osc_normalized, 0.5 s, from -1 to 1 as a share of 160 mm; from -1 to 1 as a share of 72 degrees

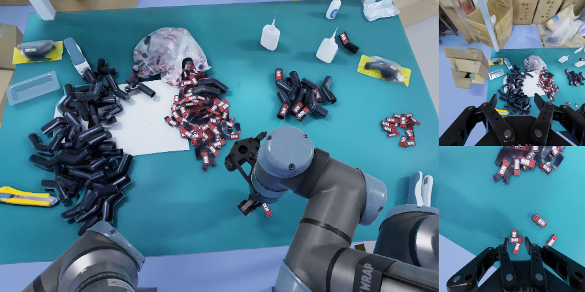R 252 -113 24, 0 0 -100, 65 -76 0, 44. L 379 362 412, 47 -2 -88, 2 -100 3, 88. Camera 78 -6 752, 39 -1 -92, -1 -100 1

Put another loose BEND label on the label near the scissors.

[0.000, 0.003, -0.008, 0.000, 0.000, 0.000, -0.01, 0.000, 0.000, 0.000, 0.000, 0.000, 0.000, -1.00]
